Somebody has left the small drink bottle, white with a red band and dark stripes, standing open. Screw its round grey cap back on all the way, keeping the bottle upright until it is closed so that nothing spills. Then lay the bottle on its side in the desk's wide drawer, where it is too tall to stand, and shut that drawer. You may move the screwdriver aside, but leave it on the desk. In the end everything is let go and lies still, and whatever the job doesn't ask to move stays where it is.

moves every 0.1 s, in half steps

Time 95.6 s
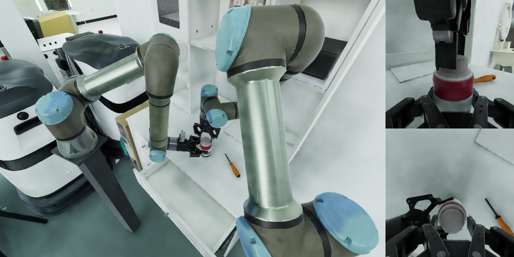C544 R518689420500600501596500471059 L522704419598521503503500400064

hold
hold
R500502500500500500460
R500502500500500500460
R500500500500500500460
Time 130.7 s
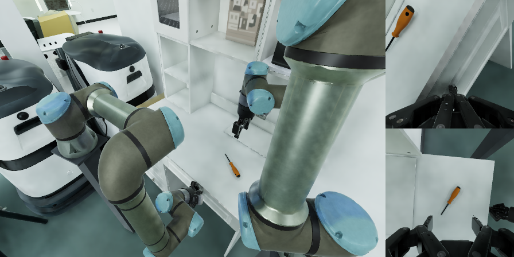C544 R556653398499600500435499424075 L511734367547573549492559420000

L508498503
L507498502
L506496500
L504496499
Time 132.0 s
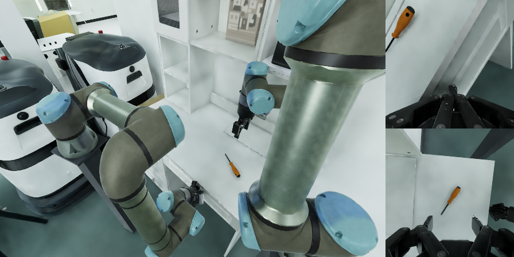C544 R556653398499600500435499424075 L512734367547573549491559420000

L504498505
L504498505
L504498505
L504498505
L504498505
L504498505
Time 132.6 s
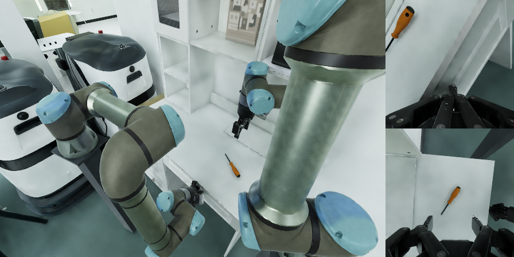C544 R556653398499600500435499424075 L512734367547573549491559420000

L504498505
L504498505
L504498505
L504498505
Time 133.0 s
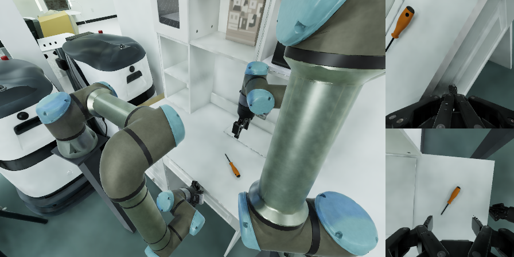C544 R556653398499600500435499424075 L512734367547573549491559420000

L504498505
L504498505
L504498505
L497494497
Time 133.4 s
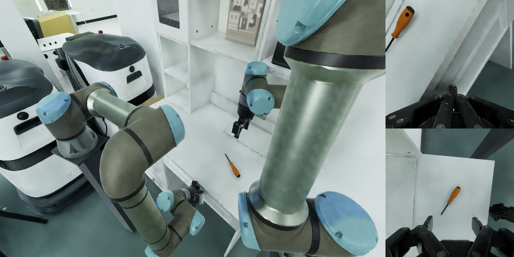C544 R556653398499600500435499424075 L512734367547573549491559420000

L489488489
L482484481
L481482477
L481484479
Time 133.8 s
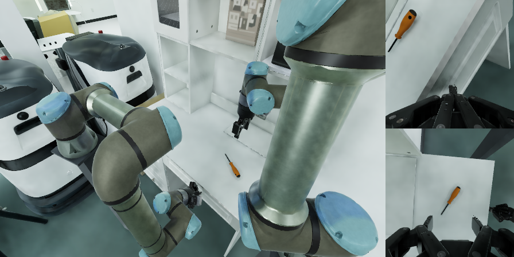C544 R556653398499600500435499424075 L509731364548573549492559420000

L485488484
L486484486500500500540
L486480486500500500540
L485474484500500500540
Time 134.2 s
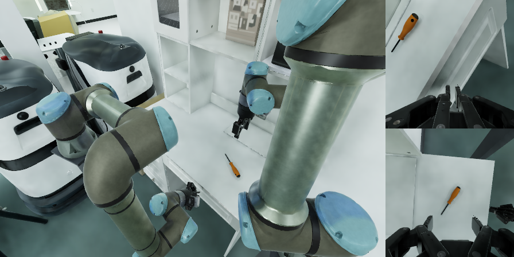C544 R556653398499600500435499424075 L506728362548573549492559420018

L486474486500500500540
L486474486500500500540
L485474484501500502540
L484474485501500502538
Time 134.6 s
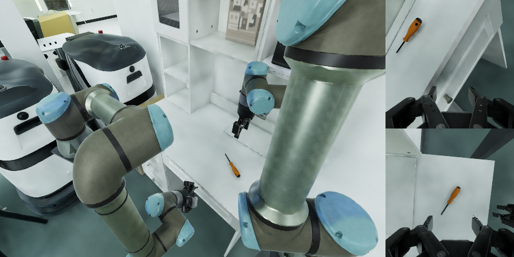C544 R556653398499600500435499424075 L504723359548573549492559420068

L484474485500500500525
L489484489500500500513
L495494493
hold
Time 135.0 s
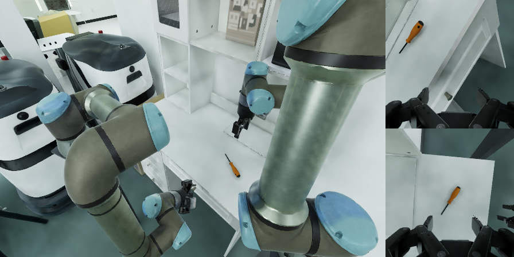C544 R556653398499600500435499424075 L502720357548573549492559420087

hold
hold
hold
hold
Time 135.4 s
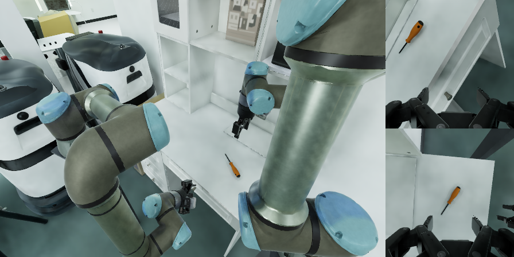C544 R556653398499600500435499424075 L502720357547573549492559420087

hold
hold
hold
hold
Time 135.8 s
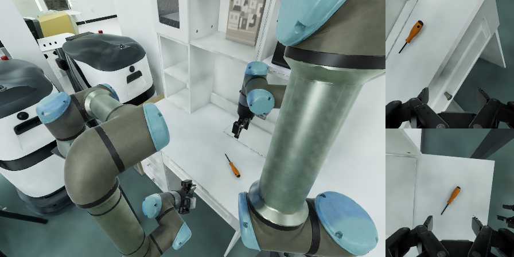C544 R556653398499600500435499424075 L502720357547573549492559420087

hold
hold
hold
hold
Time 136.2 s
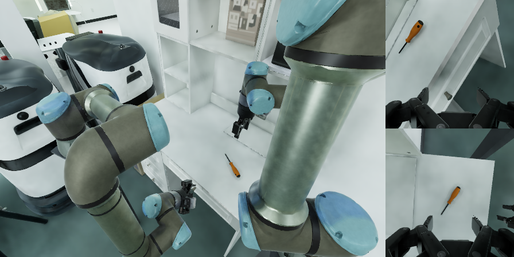C544 R556653398499600500435499424075 L502720357547573549492559420087

done
